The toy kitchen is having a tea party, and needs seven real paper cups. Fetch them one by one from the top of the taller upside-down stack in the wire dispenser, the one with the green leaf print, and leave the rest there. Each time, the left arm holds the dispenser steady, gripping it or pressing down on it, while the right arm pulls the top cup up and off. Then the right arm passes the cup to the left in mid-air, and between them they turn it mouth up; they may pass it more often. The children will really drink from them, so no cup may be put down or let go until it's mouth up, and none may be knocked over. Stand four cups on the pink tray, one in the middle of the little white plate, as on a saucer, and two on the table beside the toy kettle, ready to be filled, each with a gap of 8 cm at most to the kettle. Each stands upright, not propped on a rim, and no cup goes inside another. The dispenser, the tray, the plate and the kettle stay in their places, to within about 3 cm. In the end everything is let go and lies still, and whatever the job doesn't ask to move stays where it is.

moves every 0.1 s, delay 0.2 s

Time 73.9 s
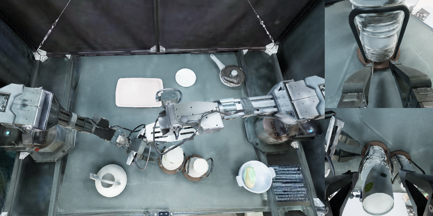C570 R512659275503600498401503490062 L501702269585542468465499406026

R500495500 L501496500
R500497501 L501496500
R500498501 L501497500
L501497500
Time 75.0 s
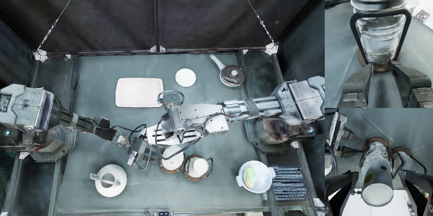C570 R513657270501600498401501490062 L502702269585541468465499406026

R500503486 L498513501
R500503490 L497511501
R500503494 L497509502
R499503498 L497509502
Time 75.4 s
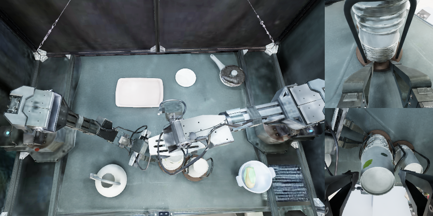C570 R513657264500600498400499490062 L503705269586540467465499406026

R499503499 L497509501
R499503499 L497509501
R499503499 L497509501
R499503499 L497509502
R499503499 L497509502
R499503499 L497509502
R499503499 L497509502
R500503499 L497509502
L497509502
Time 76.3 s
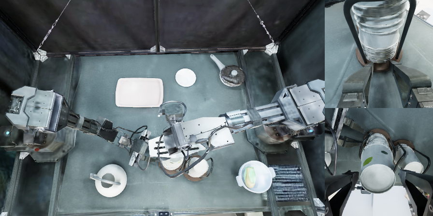C570 R513658264500600499400500490062 L503705269586540467464499407026

L496509501
L496509501
R500501500500500501483 L496509501
R500501500500500501483 L496509501
R501501500500500500489 L496509501
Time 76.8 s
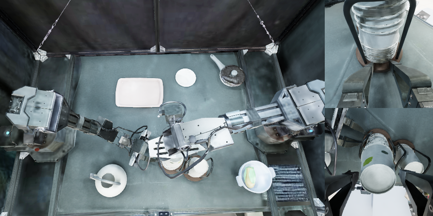C570 R513658264499600499400499490052 L503705269586539467464500407026

R502500500500500500495 L496509501
R502500500500500500495 L496509501
R502500500500500500495 L496509501
R502500500500500500505 L496509501
R502500500 L496509501
R503492500 L496509501
R502483500 L496509501
R502464501 L496509501
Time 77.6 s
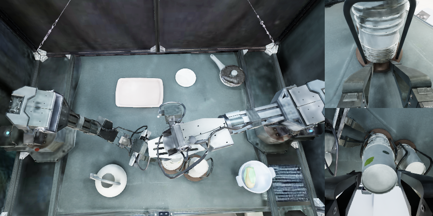C570 R513657264499600499400499490049 L503705269586539467464500407026

R500450500 L496509501
R501445504498501507500 L496509501
R501444508497501513500 L496509501
R501462516495502525500 L494502502500500502500
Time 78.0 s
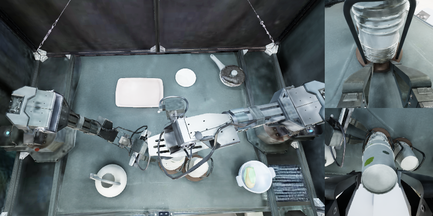C570 R513644264497600499401497490049 L503705269586539467464500407026

R501478523494503534500 L493494503
R499496528494504539500 L490477509499498498500
R499505529496504540500 L489460517497495494500
R500511528497504539500 L487444526494492490500
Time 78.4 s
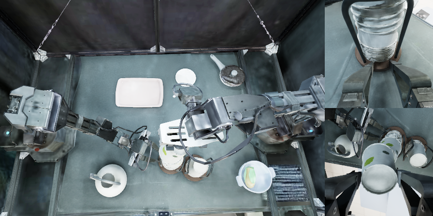C570 R513635268463592491407463495049 L501702269585540467464500407026

R500512526498503540500 L485435532493490487500
R500512527500503539500 L483431535493490485500
R500512526501504538500 L482431535494489484500
R500511524502504537500 L482434535495489484500
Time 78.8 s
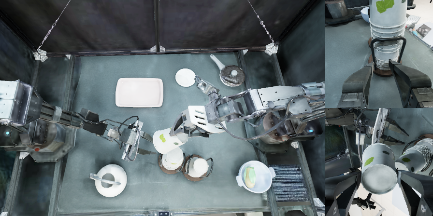C570 R512638276424564488436423502049 L497681278593524473473498404026

R500510523503504536500 L483434534496489483500
R500509522503504534500 L484440532497490485500
R501509521503504532500 L485444531498490486500
R501510519503505527500 L488451528498491488500
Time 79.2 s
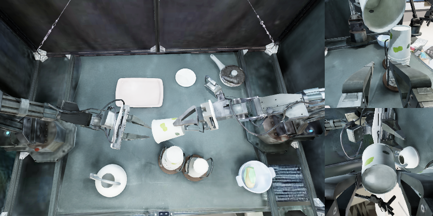C570 R511641283403524492476403505049 L490656289599503484484499401026

R501510518503505524500 L490457526499492489500
R501510515503504519500 L495465523499493491500
R501509514503504515500 L500468522499494491500
R501509512503504510500 L511481515499496494500
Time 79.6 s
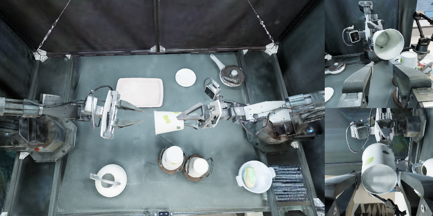C570 R511642287400492496508400505049 L486640297599488493493500400026

R500508510503503506500 L518492509499497497500
R500507508502503502500 L519501504
R500508507502503500500 L516503502
R500508506502502499500 L510503500
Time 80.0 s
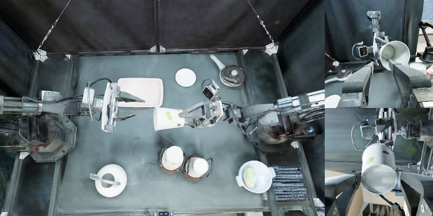C570 R511642289402481497519402504049 L489635301598483498497499400026

R500508505 L506502500
R499507505 L504502500
R499507505 L504502500
R500507506 L504502500
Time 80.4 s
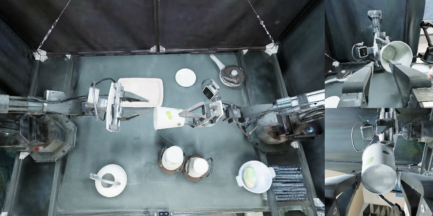C570 R511642289402481497519402504049 L491635301598483498498499400026

R500507506 L502501500
R500507506
R499507506 L502501500
R499507506 L502501500
R500505505 L502501500
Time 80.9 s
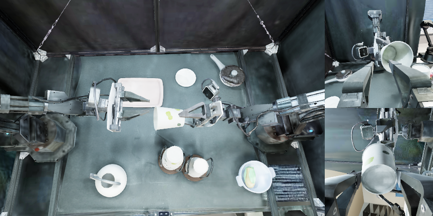C570 R511643289402481498519402504049 L491635301598483498498499400026

R500505504 L502501500
R500505504 L502501500
R500504504
R500503504
R500503504
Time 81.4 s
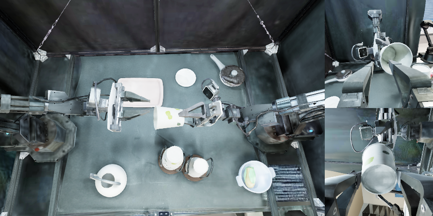C570 R511643290402481498519402504049 L492636301599483498497499400026

R500505504
R500504504
R500504504
R500504504
R500504504
R500504504
R499504504
R500504504
R500503504
R500504504
R500504504 L505501499
R500504504 L511502499
R500504504 L518503499500499501500
R500504504 L521504498500498502500
R499503503 L518504499
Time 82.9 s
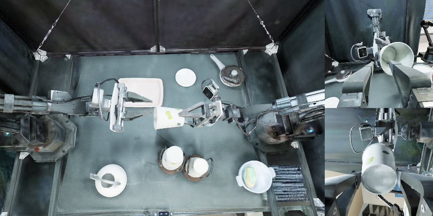C570 R511643290402482498518402503049 L496636301599484498498500400026

R500502502 L514503499
L508501501
L504500501
L502500501
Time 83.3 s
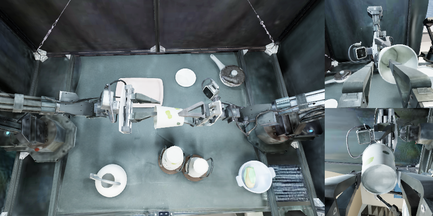C570 R511644290402482499518402502049 L500637300599485499499500400026

L501500501
L501500501500499500473
L500501501500499501473
L500500501500499501486
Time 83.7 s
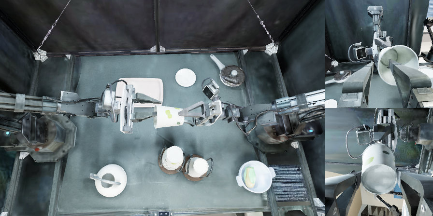C570 R511644290402482499518402502049 L500637301599485500499500400008

hold
hold
hold
hold
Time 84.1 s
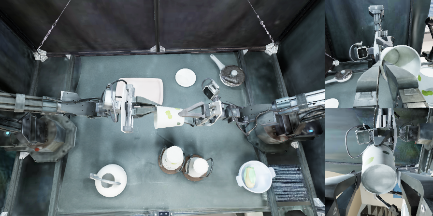C570 R511644290402482498518402502049 L500638301599485500500500400002

hold
hold
hold
hold
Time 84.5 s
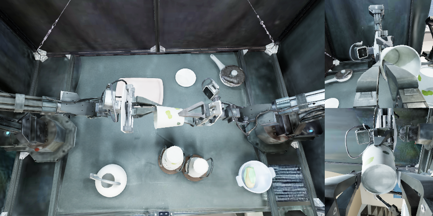C570 R511644290402482499518402502049 L500638301599486500500500400002

R499500500500500500514
R499500500500500500512
R499500500500500500509
L500499502
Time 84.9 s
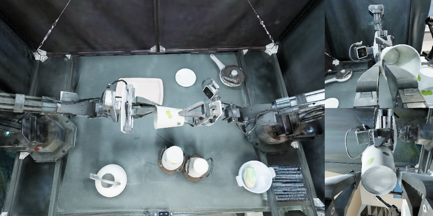C570 R511644291402482499518402502059 L500638300599486499499500400001

R500499498 L500499503
R500499498 L500499503
R500499498 L500499503
R505501497 L500499503
R511502497 L500499503
R522504497500499498500 L497493501500500501499
R529506496500499496500 L494487499500500502499
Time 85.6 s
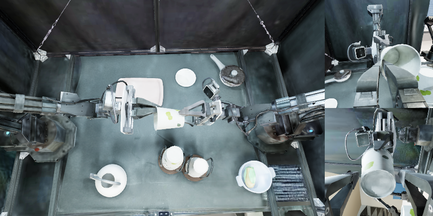C570 R513645291402483500517402502061 L500637300599486499499500400001

R521508494499498488500 L489474495501500506499
R511510493499498481500 L485465492501499509499
R502511491498497475500 L484471479502500516499
R496507490498497474500 L484480466503501522499
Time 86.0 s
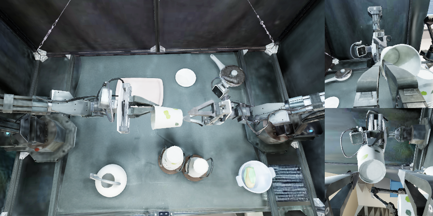C570 R519647291400495499505400502061 L497630299600492500500500400001

R493505489498497472500 L486495454504503529499
R491504487498497471500 L487504449503505533499
R490503486498497469500 L488512445505507536499
R489503486498497468500 L488516442505509539499
